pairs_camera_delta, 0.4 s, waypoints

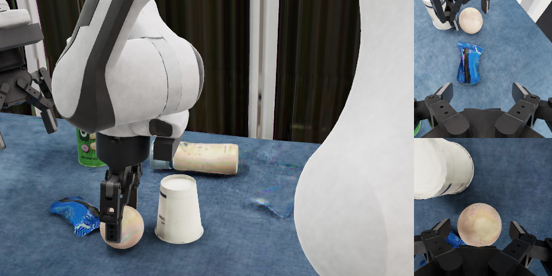R -125 122 977, -6 90 42, -14 41 -90, 85. L -283 -1 1044, 33 94 6, -70 29 -66, 85. Camera 550, 0 -91 -41

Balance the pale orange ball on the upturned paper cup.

R: position x=-1 y=+7 z=+4 rotation rx=+0.4 ry=+0.0 rz=-0.1 grip=-40 | L: position x=+0 y=+0 z=+0
